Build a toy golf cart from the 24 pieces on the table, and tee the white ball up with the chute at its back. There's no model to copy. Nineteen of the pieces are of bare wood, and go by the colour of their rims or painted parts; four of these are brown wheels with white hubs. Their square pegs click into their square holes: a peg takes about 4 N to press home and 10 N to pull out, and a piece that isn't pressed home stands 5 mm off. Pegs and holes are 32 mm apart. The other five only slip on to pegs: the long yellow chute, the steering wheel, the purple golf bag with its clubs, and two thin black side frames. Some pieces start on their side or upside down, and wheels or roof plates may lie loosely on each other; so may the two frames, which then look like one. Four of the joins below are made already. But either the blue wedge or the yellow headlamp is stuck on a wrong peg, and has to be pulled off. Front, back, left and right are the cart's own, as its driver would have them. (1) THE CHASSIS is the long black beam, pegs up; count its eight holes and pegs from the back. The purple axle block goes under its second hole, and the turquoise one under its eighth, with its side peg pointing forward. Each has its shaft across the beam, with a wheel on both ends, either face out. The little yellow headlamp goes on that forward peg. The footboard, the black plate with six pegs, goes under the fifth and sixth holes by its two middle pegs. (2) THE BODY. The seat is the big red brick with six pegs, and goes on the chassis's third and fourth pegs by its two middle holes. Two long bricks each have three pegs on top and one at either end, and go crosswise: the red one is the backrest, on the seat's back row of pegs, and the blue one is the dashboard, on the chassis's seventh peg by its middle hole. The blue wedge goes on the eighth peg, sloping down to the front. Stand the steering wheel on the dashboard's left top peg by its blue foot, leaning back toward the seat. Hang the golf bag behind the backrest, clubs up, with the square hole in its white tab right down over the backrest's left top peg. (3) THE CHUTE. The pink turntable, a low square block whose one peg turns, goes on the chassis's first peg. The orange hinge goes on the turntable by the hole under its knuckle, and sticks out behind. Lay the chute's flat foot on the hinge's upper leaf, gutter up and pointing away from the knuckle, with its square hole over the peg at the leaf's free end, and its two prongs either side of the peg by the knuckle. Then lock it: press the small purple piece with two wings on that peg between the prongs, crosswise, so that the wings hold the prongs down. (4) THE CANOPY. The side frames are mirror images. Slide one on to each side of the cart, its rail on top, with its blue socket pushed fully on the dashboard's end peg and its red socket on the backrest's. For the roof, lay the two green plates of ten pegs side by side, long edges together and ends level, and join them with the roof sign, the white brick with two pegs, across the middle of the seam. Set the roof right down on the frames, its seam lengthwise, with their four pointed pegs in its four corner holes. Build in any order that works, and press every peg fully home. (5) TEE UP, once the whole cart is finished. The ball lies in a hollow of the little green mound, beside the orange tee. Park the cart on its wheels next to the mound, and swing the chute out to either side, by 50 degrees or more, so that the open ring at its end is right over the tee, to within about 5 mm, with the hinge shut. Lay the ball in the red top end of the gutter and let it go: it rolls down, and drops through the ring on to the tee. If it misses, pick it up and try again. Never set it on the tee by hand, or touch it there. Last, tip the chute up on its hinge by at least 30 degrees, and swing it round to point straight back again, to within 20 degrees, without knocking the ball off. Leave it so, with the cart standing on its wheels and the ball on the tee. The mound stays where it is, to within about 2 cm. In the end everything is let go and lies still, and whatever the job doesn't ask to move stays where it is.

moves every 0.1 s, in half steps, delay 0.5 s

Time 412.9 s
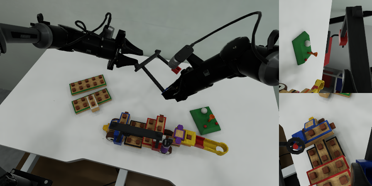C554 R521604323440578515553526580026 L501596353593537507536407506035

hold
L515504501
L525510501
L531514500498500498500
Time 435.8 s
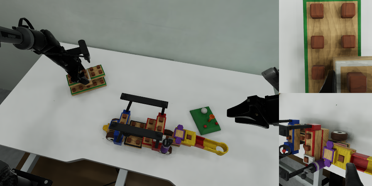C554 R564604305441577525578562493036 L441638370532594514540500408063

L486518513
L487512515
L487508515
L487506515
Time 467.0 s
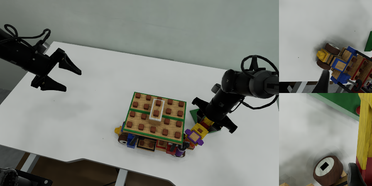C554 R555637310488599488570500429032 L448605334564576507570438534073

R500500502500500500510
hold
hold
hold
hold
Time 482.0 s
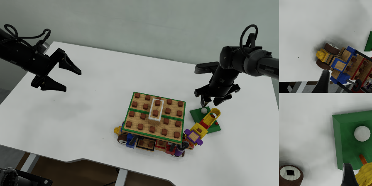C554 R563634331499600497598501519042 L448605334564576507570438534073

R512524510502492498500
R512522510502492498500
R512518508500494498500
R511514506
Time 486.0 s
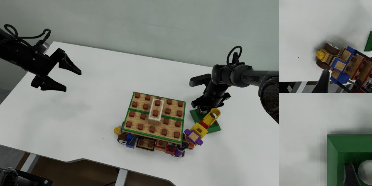C554 R565650335500600500596500528036 L448605334564576507570438534073

R500500500500500500492
R500500500500500500492
R500500500500500500495
R500500500500500500495
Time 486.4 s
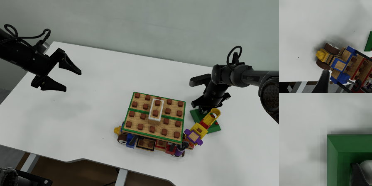C554 R565650335500600500596500528025 L448605334564576507570438534073

R500500500500500500506
hold
hold
hold
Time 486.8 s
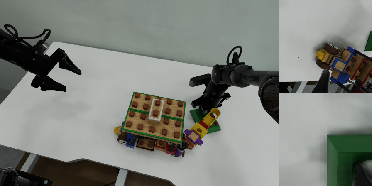C554 R565650335500600500596500528023 L448605334564576507570438534073

R500470498
R500440498
R499400494500506500500
R496374491498512500500
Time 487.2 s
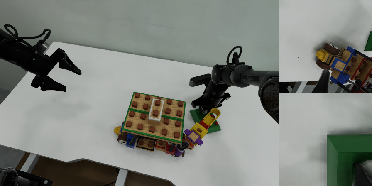C554 R565650335500600500596500528023 L448605334564576507570438534073

R492382481496526503500
R489398474495538503500
R485426466493544504500
R485442464491546504500
R482458461490548502500
R481466457490548502500
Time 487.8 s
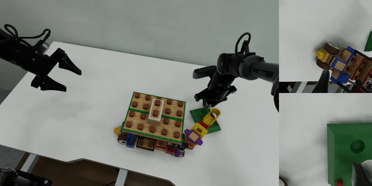C554 R565632333500600499598500520023 L448605334564576507570438534073

R481474457490548502500
R481478459491546504500
R481482459491546504500
R481486459491548504500
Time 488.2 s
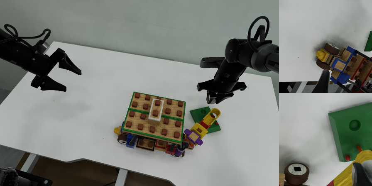C554 R563624329498600496600502497023 L448605334564576507570438534073

R481490459491548504500
R481494459491548504500
R482500461491546504500
R482506463492546502500
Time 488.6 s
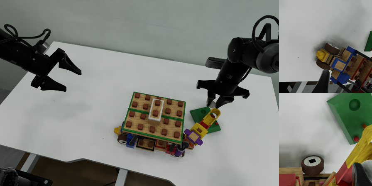C554 R560621322495600492596502471023 L448605334564576507570438534073

R487516474496534501500
R491522486498524500500
R493522495500514502500
R495520497502508500500
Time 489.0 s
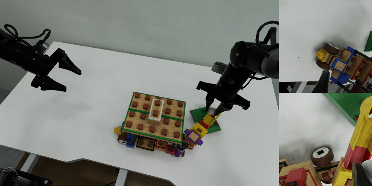C554 R557621314490599487582501443023 L448605334564576507570438534073

R497522496500506500500
R497522495498506500500
R497522495
R497520495498506500500
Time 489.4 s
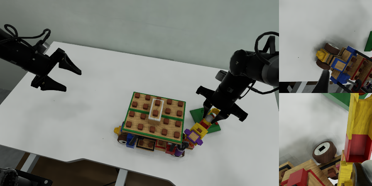C554 R556623312488598487575500433023 L448605334564576507570438534073

R497518496
R497512496
R498508498
R500504498
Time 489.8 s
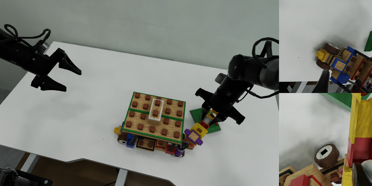C554 R556627311487598487572500431023 L448605334564576507570438534073

R499504496
R499504496
R500504498
R498502498
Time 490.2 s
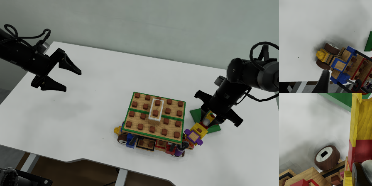C554 R555628311487598488571501430023 L448605334564576507570438534073

hold
hold
hold
hold
R500506500
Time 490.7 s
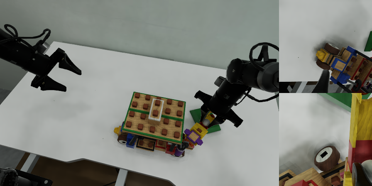C554 R555628311487598487571500430023 L448605334564576507570438534073

R500510500
R500514500
R500514500
R500510500
R500504500
hold
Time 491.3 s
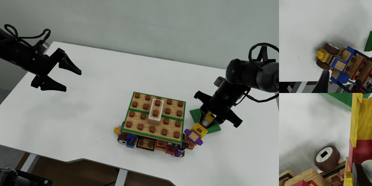C554 R555629311487598487571500430023 L448605334564576507570438534073

hold
R500500500500498500514
R500500500500498500509
hold
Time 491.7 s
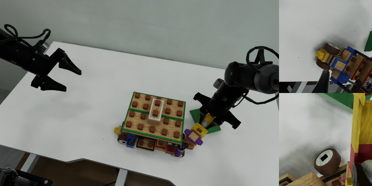C554 R555631311487598487571500429023 L448605334564576507570438534073

hold
hold
hold
hold
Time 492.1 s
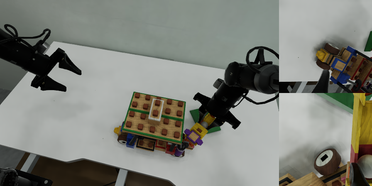C554 R555631311487598487571500429033 L448605334564576507570438534073

hold
hold
hold
hold
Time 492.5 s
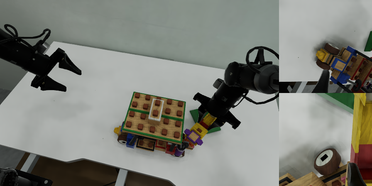C554 R555631311487598487571500430032 L448605334564576507570438534073

R503498504509500492514
R507498507515502485514
R510496510520502480507
R515490515524502477500
R513490514519502484500
R510492508513500491500
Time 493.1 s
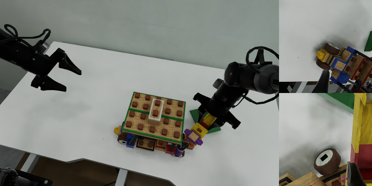C554 R555631311487598487571500430038 L448605334564576507570438534073

R505492505507500496500
R505492503
R503492505
R505492505
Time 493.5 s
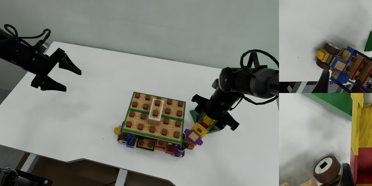C554 R556631312498600497571499429045 L448605334564576507570438534073

R503494504
R502496502
hold
hold
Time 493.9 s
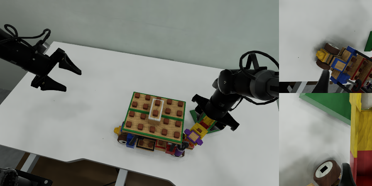C554 R556631312499600498571500430045 L448605334564576507570438534073

hold
R502504502
R505508503500502500500
R503516504
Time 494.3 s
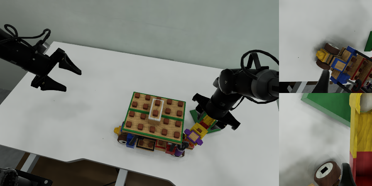C554 R557631312499600500571500430045 L448605334564576507570438534073

R502522500
R502526498
R501528496
R500528498
R500526498
R502522498
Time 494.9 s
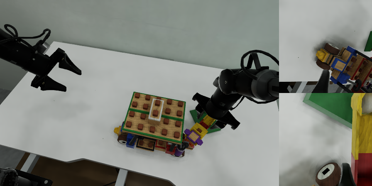C554 R557631313499600501571501430045 L448605334564576507570438534073

R501516496
R501512496
R501510496
R501510496
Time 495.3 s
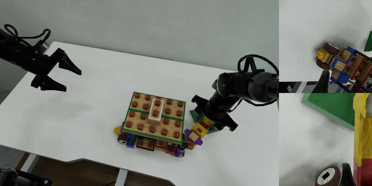C554 R557634313499600501571501429045 L448605334564576507570438534073

R501510496
R500508498
R500504498
hold
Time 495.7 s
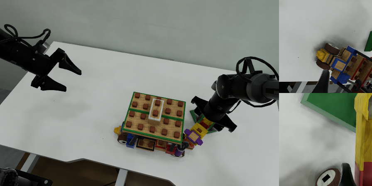C554 R557635313499600501571501429045 L448605334564576507570438534073

hold
hold
R500500500500500500495
R500500500500500500495
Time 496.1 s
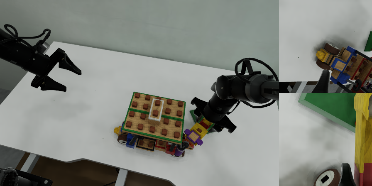C554 R557636312500600500571500429045 L448605334564576507570438534073

R500500500500500500495
R500500500500500500495
R500500500500500500495
R500500500500500500495
R500500500500500500495
R500500500500500500495
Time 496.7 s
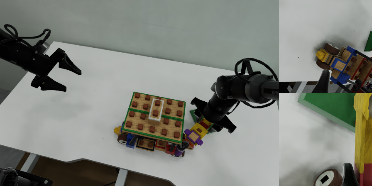C554 R557636312500600500571500429040 L448605334564576507570438534073

R500500500500500500495
R500500502500500500495
R500500500500500500495
R500500500500500500508
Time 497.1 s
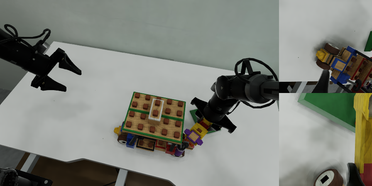C554 R557636312500600500571500429032 L448605334564576507570438534073

hold
hold
hold
R500488500
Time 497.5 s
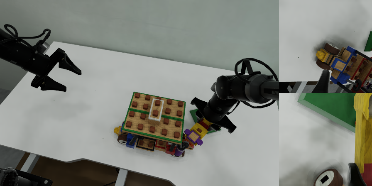C554 R557636312500600500571500429032 L448605334564576507570438534073

R498476498
R495458495
R493442493
R485434487
R480434484
R476436480
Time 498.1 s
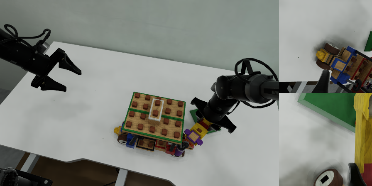C554 R557636312500600500570500429032 L448605334564576507570438534073

R473440477
R478450474500508502500
R482460473498518502500
R491472475498528502500
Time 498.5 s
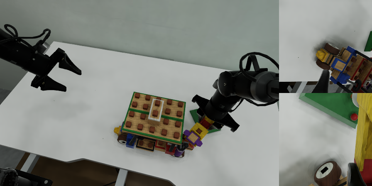C554 R555628310500600500570500429032 L448605334564576507570438534073

R496480478498536502500
R498484480500538502500
R498484480500540502500
R498484482500540502500
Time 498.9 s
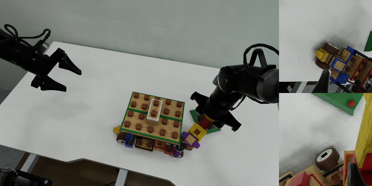C554 R552622307500600500566500425032 L448605334564576507570438534073

R499486484500540502500
R499486484500540502500
R499488486500542502500
R499488486502542502500
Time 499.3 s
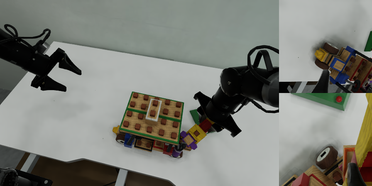C554 R553621305500600499551499414032 L448605334564576507570438534073

R499488486502542502500
R498488488502540502500
R498490488502540502500
R496490491503540504500
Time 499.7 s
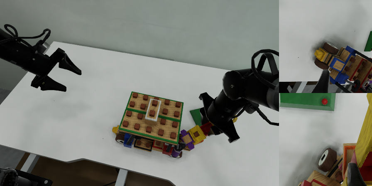C554 R553621302500600499531499405032 L448605334564576507570438534073

R496490491505540503500
R494490491505542503500
R494490491504542501500
R493490495504530501500
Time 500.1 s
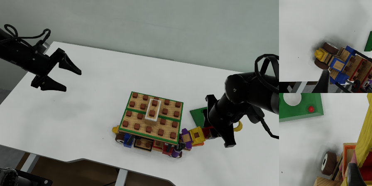C554 R553621300500600498508498400032 L448605334564576507570438534073

R494490501505516503500
R495490505505506503500
R497490507
R497490507
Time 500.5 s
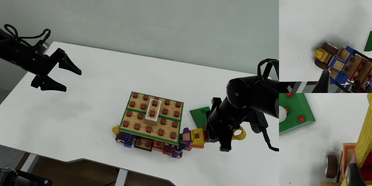C554 R553620297500600497483497401032 L448605334564576507570438534073

R495490507
R497490505
R497492505
R497494505
